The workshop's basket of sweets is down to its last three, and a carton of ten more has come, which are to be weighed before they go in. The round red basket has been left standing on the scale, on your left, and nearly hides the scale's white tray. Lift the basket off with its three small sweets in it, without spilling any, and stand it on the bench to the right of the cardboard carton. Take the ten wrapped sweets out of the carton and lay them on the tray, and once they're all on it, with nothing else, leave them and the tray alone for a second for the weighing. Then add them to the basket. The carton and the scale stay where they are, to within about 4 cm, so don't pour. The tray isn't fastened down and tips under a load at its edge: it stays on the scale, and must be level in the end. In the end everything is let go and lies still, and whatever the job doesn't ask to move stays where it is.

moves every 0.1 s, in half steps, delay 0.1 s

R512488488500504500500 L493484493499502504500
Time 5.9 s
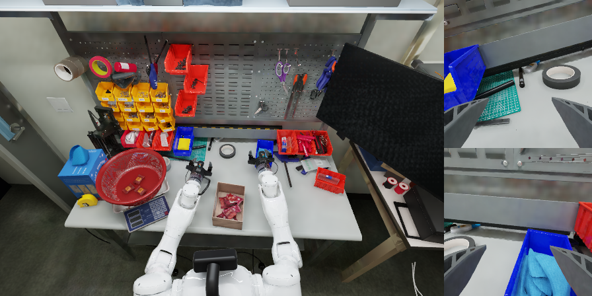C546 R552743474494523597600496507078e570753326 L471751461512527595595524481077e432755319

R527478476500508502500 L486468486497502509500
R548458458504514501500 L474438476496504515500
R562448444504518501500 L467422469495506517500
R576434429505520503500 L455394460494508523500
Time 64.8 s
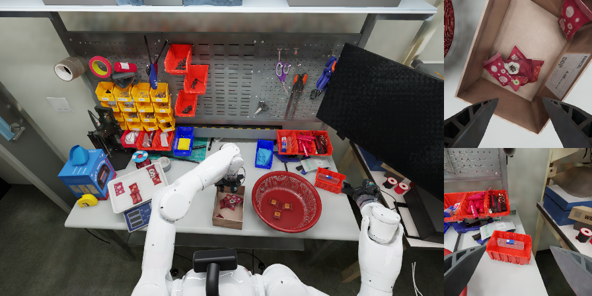C546 R651711395523547585597500474078e613717266 L507747406498600509405501468054e459665343

L531562507
L538580510498504502500
L531588507
L523588503500502500500
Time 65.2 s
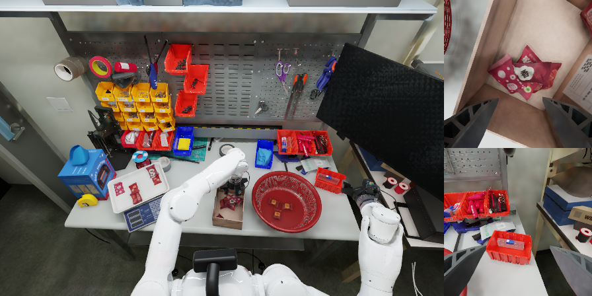C546 R651711395523547585597500474078e613717266 L514761408498600508405500470054e464671345

L506566501
L499548496
L500524498
L500512498
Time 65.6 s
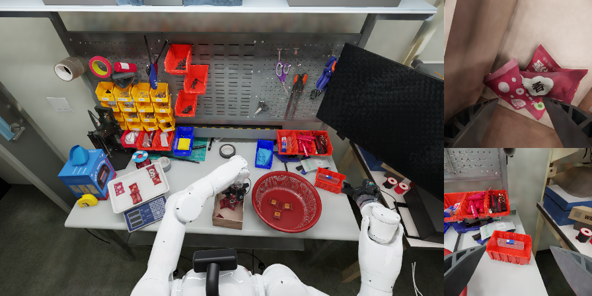C546 R651711395523547585597500474078e613717266 L515771408498600509405501470054e466677346

hold
hold
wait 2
L500506500
L500512500
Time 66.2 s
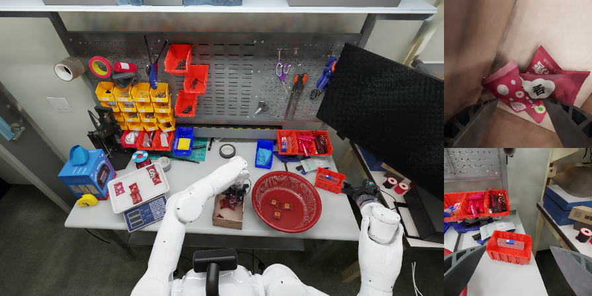C546 R651711395523547585597500474078e613717266 L515771408498600509405501470054e466677346

L500510498
L500512498
L498514498
L500500500
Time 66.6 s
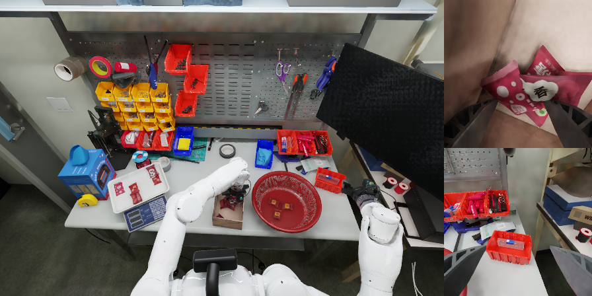C546 R651711395523547585597500474078e613717266 L515773408498600509405501470055e466678346

L500500500
L500500498
hold
hold
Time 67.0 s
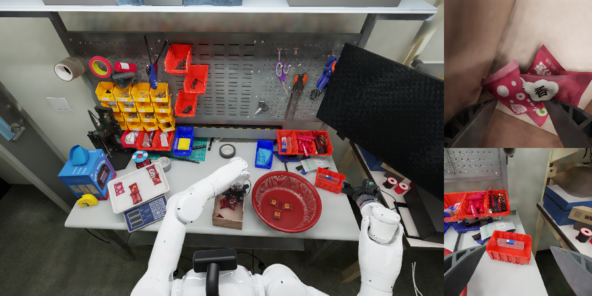C546 R651711395523547585597500474078e613717266 L515772408498600509405500470055e466678346

L500500498500500500460
L500500498500500500460
L502500500500500500460
L500500500500500500465
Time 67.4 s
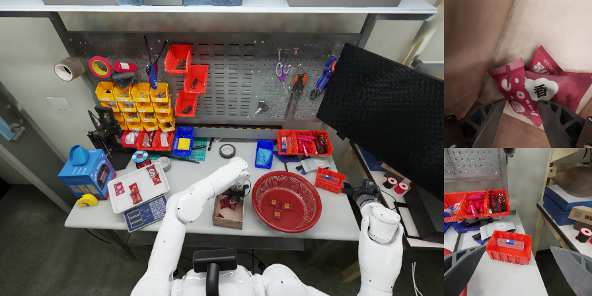C546 R651711395523547585597500474078e613717266 L515772408498600509405500470034e466678346

L500500500500500500467
L500500500500500500467
L500500500500500500467
L500490500
L500478498
L500466500
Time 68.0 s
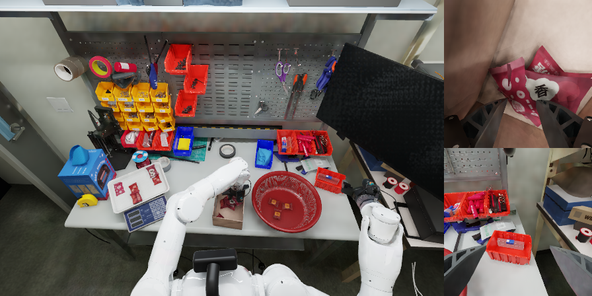C546 R651711395523547585597500474078e613717266 L515771408497600509405500470033e466677346

L500462502
L501474504
L501488506
L501496504
